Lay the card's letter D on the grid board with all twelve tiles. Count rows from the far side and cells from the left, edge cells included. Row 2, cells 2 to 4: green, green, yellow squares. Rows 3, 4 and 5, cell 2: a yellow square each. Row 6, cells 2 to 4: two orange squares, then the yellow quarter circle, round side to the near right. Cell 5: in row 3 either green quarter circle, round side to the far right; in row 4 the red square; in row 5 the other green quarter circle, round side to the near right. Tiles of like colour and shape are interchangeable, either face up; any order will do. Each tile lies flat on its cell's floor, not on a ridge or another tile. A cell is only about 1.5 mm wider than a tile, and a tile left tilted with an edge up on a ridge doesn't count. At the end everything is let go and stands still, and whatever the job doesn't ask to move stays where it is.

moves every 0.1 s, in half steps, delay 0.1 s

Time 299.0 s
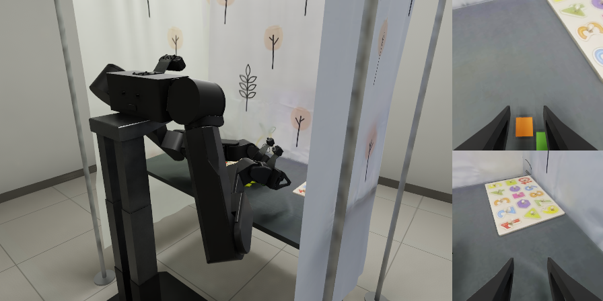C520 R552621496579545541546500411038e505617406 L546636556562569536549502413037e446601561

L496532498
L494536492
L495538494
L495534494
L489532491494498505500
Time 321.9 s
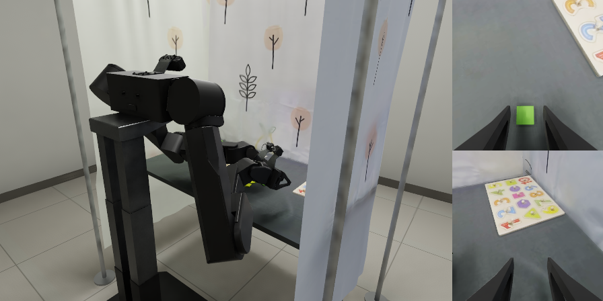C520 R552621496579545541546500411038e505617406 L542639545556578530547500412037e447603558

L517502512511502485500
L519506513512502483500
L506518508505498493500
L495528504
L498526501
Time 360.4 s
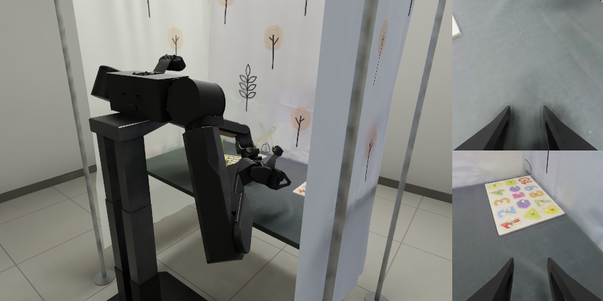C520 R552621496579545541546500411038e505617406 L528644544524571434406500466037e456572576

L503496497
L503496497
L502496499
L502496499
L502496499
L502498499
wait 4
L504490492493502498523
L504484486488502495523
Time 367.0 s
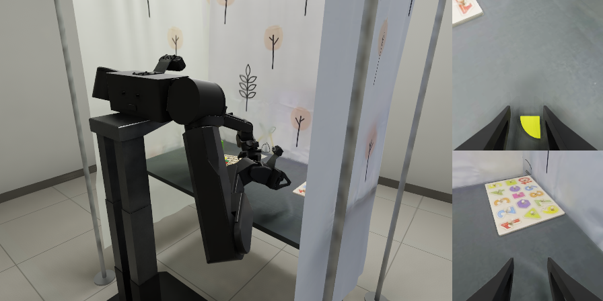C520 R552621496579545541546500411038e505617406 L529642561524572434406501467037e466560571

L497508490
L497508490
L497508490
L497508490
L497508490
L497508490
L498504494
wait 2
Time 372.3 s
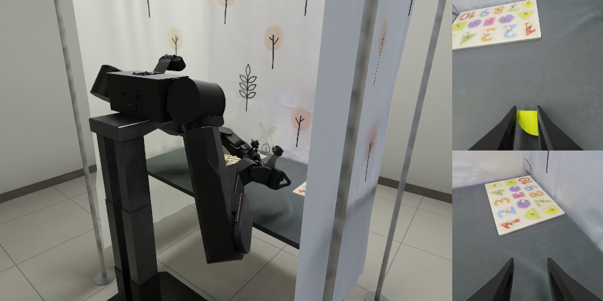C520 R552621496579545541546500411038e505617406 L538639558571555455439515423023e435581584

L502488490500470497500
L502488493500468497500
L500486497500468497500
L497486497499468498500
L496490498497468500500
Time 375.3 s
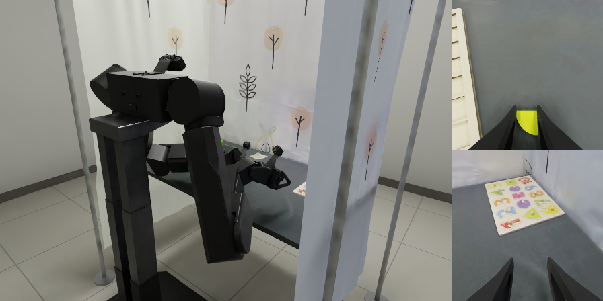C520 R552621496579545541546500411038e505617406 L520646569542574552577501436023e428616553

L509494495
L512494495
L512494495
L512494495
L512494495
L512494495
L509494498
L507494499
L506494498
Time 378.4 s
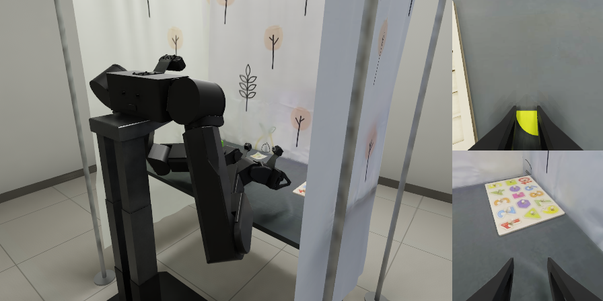C520 R552621496579545541546500411038e505617406 L520647567541576550577501436023e430615554

L497504497497500503514
L497504497497500503512
L499502498500500500508
L499504498
L497504497
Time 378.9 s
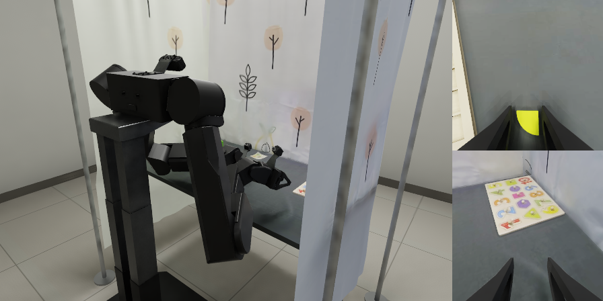C520 R552621496579545541546500411038e505617406 L520647567540577550577501436033e430615554

L497506497
L501498502503500497505
L505492506508500494505
L508488509510502494500
L509488508510502494500
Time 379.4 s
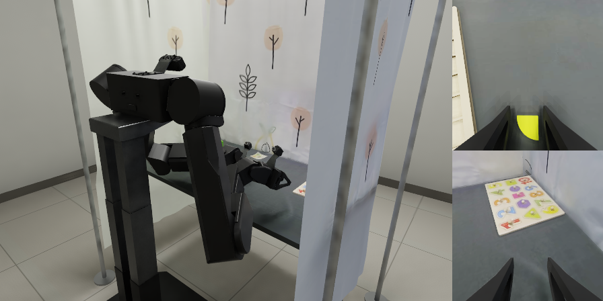C520 R552621496579545541546500411038e505617406 L521645569543574552577501436037e430615554

L509484511514502491500
L509482511514502491500
L515480511515508490500
L522474513521516488500
L515486508516526494500e481488534
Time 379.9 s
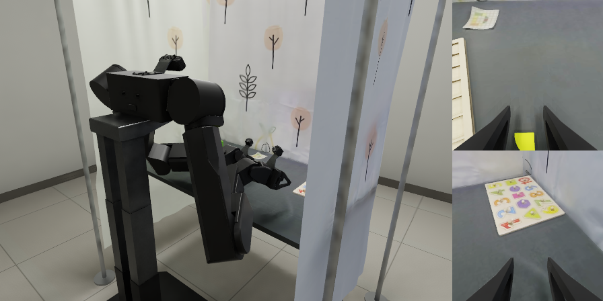C520 R552621496579545541546500411038e505617406 L526639571552562559573503432037e429615555

L510498502510534502500e473482546
L503496513514534504500
L506496508510534502500
L507496499508536501500
L504496502510534499500
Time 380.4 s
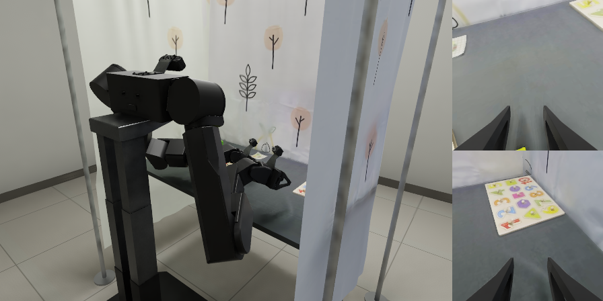C520 R552621496579545541546500411038e505617406 L532639568569558544548509413037e425611563

L503498503510534499500
L503502500508536501500
L500500503508534501500
L495502507508532501500
L494506505507534502500
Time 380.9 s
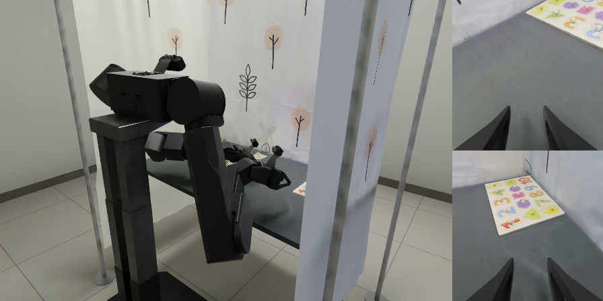C520 R552621496579545541546500411038e505617406 L535637564582554520515514402037e422605571

L492512506507534502500
L490512513506532501500
L487514513504532502500
L485516513505530503500
L483514514503530503500
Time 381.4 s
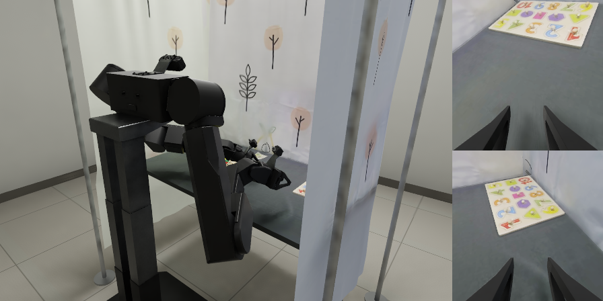C520 R552621496579545541546500411038e505617406 L536636558585551491480516403037e421597579

L481512511500532503500
L477514516501530504500
L474514519501530504500
L472514516499530506500
L470516520499530508500
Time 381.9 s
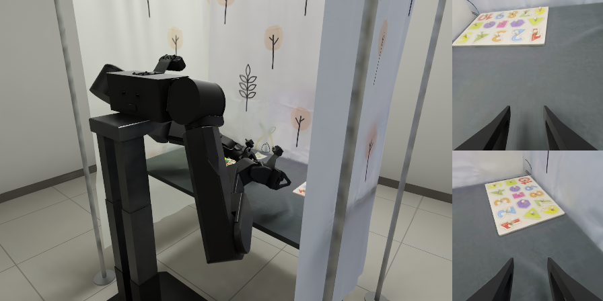C520 R552621496579545541546500411038e505617406 L533636554577550461448515416037e424588585

L468514521498530510500
L473522530504516515500
L480528532511504517500
L482526515507502515500
L485522510505502512500
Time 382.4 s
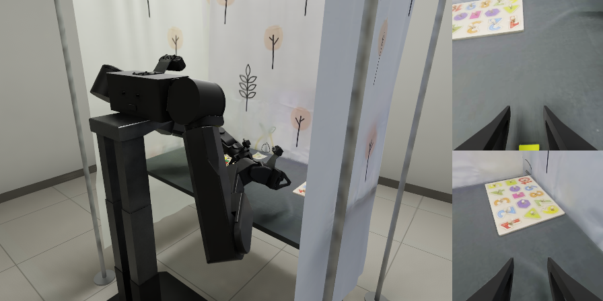C520 R552621496579545541546500411038e505617406 L526640556563558449432510427037e427580588

L491512511504502507500
L493510511505500506500
L493512511505498509500
L491514508505498509500
L495512509505498506500
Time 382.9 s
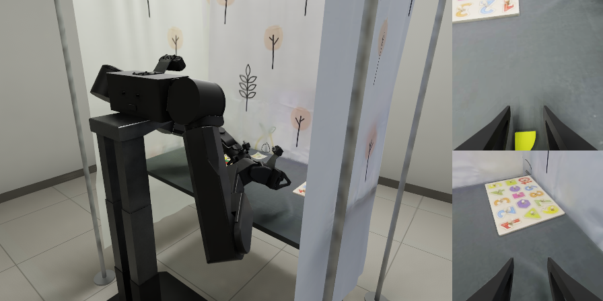C520 R552621496579545541546500411038e505617406 L524643558558565451431507428037e428579589

L498504504
hold
hold
hold
L495508512504496507500
L487516522506492516500
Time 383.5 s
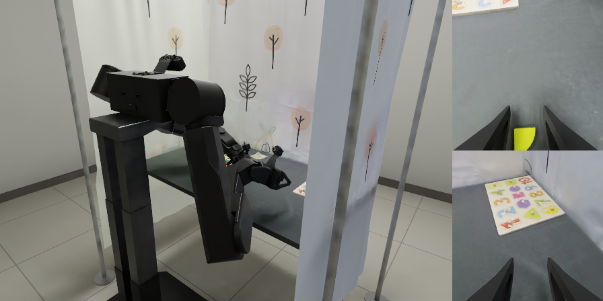C520 R552621496579545541546500411038e505617406 L523644559556567452431507428037e428579589

L488514520506492513500
L490512519506492510500
L489510515503494510500
L489510512502496509500
L487510513503494510500
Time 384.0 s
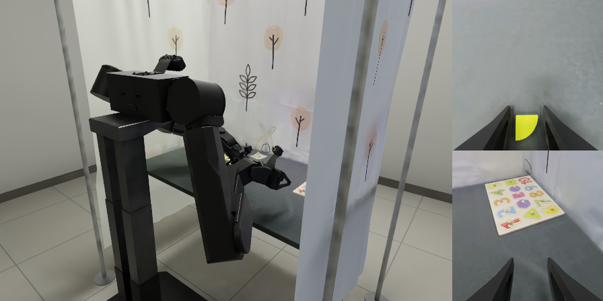C520 R552621496579545541546500411038e505617406 L521647562551575458435502424037e428579589

L486512517505494512500
L487510513504496507480
L491510508501498504480
L492510506503498503489
L491510508503498503495
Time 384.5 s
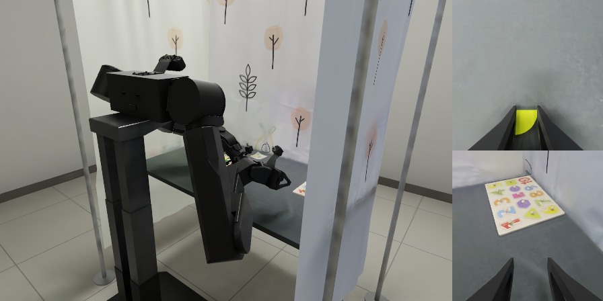C520 R552621496579545541546500411038e505617406 L521647563549578461437500423023e428578589

L490510506500500503495
L490510503500500503495
L497504503497498497505
L503498497492500491500
L511486488487500482500
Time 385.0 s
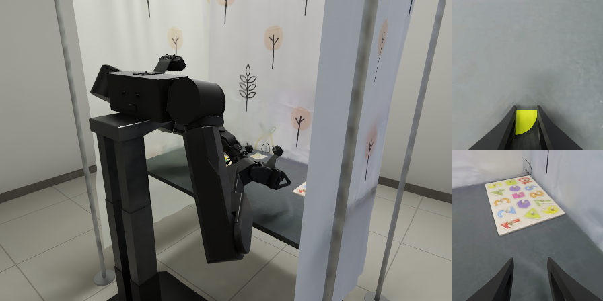C520 R552621496579545541546500411038e505617406 L521646562550576459436501423023e428578589

L517480486485500479500
L518472487483496473500
L515476487481494471500
L502492496488482479500
L492502512495472488500
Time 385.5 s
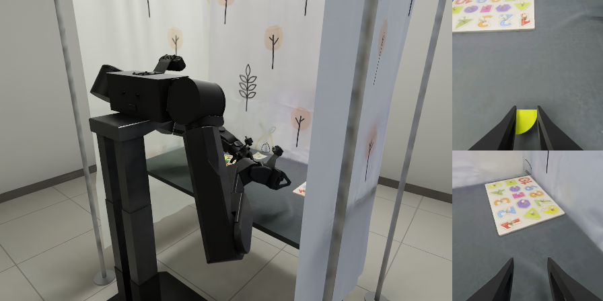C520 R552621496579545541546500411038e505617406 L529637560568557454440506420023e426581588

L477506519496468493500
L475508523498466494500
L474506519496466495500
L473504517496466495500
L470504520496466495500
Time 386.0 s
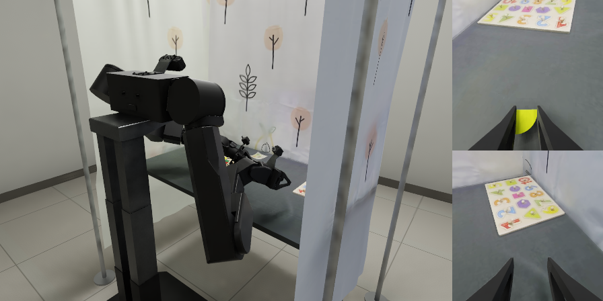C520 R552621496579545541546500411038e505617406 L528637567582552478468510406023e415589586

L467504520496466498500
L464506522496466498500
L464504522496468495500
L460506523496466498500
L456508526494464499500
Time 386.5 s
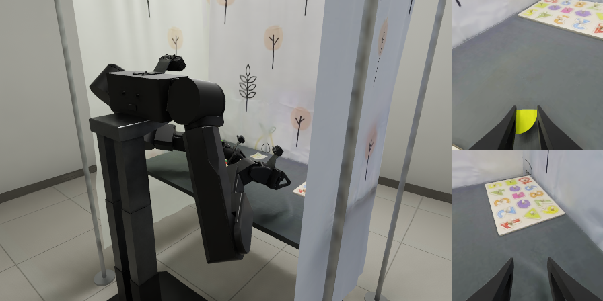C520 R552621496579545541546500411038e505617406 L523637575587550504501508400023e407597582

L455504522495466497500
L457504523495466497500
L454506523495466497500
L454506523495464497500
L454506517493466498500
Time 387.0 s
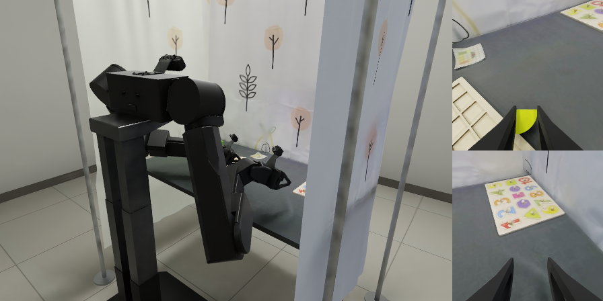C520 R552621496579545541546500411038e505617406 L515637584582548532534505406023e401604576

L456504513495466497500
L459500511495466494500
L460502505492468494500
L454504507494466492500
L454504510495466494500
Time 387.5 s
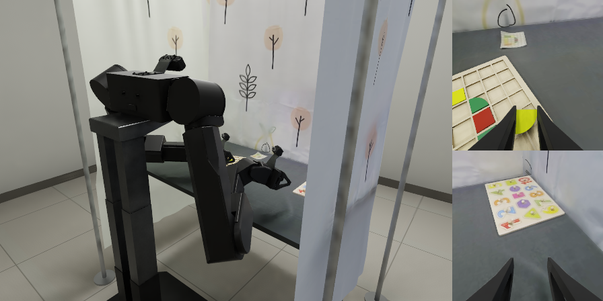C520 R552621496579545541546500411038e505617406 L504637591569547555563501422023e397610569

L454506507495466494500
L452502508495464494500e494532455
L455504506495468494500
L460508502495474494500
L464506504497478497500
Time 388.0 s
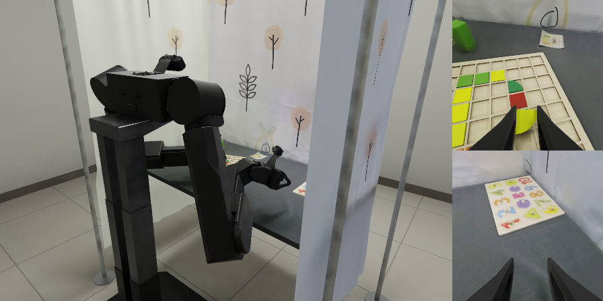C520 R552621496579545541546500411038e505617406 L494637595551546573583496445023e398616561

L477506501497488497500
L482508494496492498500
L475514495493488501500
L476516494493488501500
L481510495494490499500
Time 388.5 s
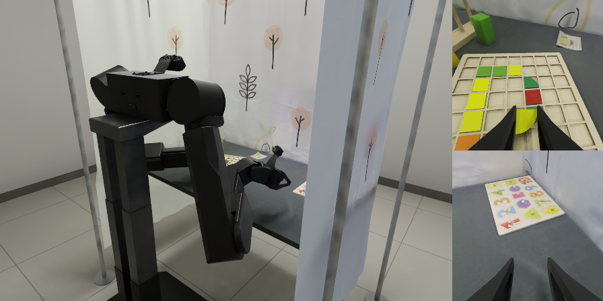C520 R552621496579545541546500411038e505617406 L489638597542547577589493455023e398618559

L482512494496494501500
L484516493496496501500
L484520490491496502500
L487518490491496502500
L489510493
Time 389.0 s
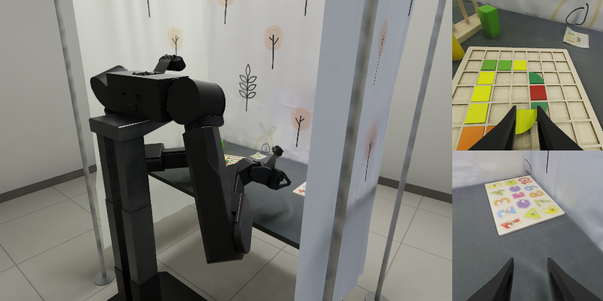C520 R552621496579545541546500411038e505617406 L487639596539550577591492459023e398619558

L492508494
L491508495
L491508495
L491508495
L491508495
L491508495
L493506495
L497502497
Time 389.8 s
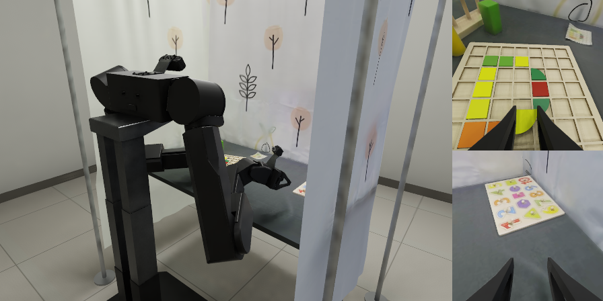C520 R552621496579545541546500411038e505617406 L486641595538551577591492460023e398619557

hold
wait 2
L498508494496500501500
L495514491491500502500
L495512494491500502500
L495510497494498502500
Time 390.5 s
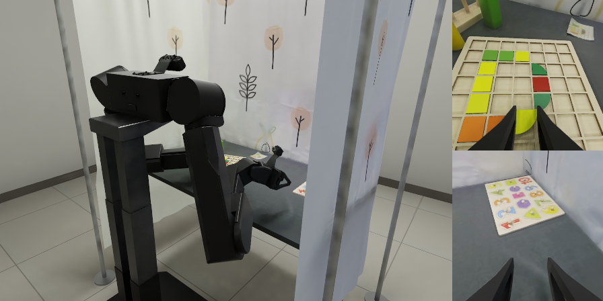C520 R552621496579545541546500411038e505617406 L486642594538554575591492460023e397619557

L493508498494498502500
L495510497494500502500
L496508495494500502500
L493506501497496503500
L491502505
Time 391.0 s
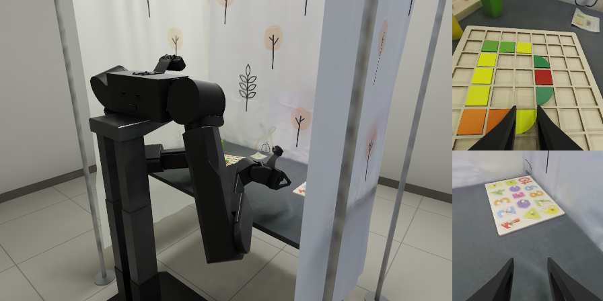C520 R552621496579545541546500411038e505617406 L484644593536559572592491462023e397619556

L494502502
L497502503
L497502503
L497502503
L495502504
L497502503
L495502504
L497502503
L495502504
L497502503
L495502504
L497502503
L495502504
L497502503
L495502504
L497502503
L497502503
L497502503
L497502503
L497502503
L496502501
L497502503
L497502503
L497502503
L497502503
L493502504500498503500
L493502504500496503500
L497500503
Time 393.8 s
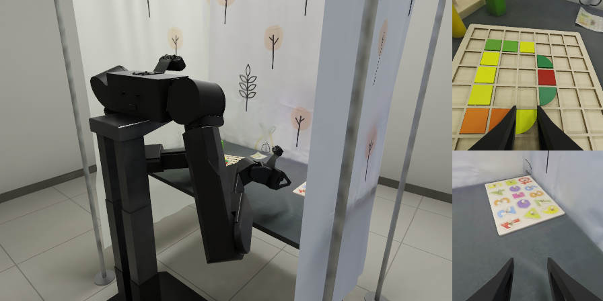C520 R552621496579545541546500411038e505617406 L483644593534560573593491464023e397619556

L500498503
L498498504
L500498503
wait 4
L503498503
hold
hold
L500500500
L499500498500502500500
L500502497
L499498498500504500500
hold
L497496503
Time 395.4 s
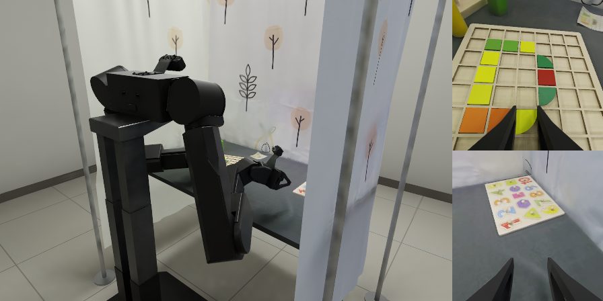C520 R552621496579545541546500411038e505617406 L483644593534560573593491464023e397619557

hold
hold
hold
hold
hold
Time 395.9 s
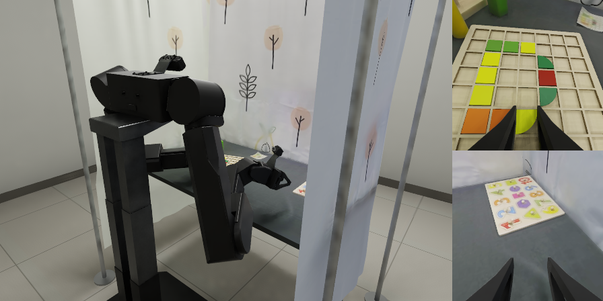C520 R552621496579545541546500411038e505617406 L483644594534560573593491463023e397619557

hold
L499502498
L499504498497500500500
L499504498
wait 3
L496502501500498500500
L493502501500496500500
L493502501
L497502500
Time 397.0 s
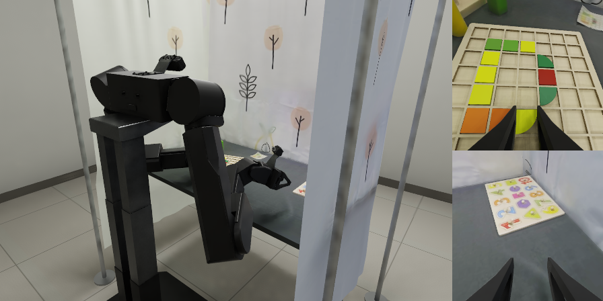C520 R552621496579545541546500411038e505617406 L483644593534560572593491463023e397619557

hold
hold
hold
hold
L497504497
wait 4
L499502498500500503514
L497502500500500503508
hold
hold
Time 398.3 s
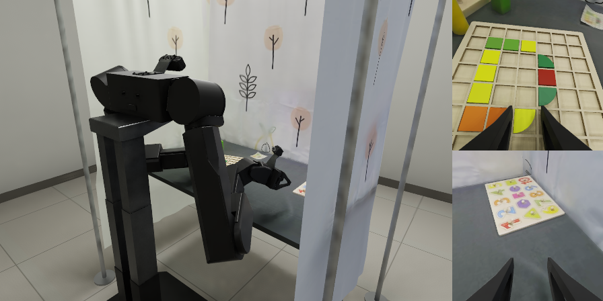C520 R552621496579545541546500411038e505617406 L482645593533561572593491465032e396619557

hold
L504500499
L505496503504502499500
L506488508507502496500
L505486509510500497507
L505484509510500497507
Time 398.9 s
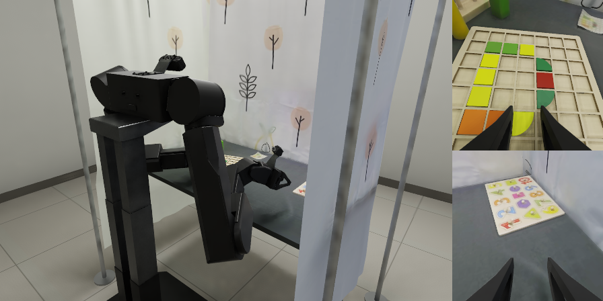C520 R552621496579545541546500411038e505617406 L482643594534558574593491464032e396619557

L505478506510502499527
L505472506511502501524
L499476490496504508513
L491478479483506514500e505478535
L496458485488506510500e504478536
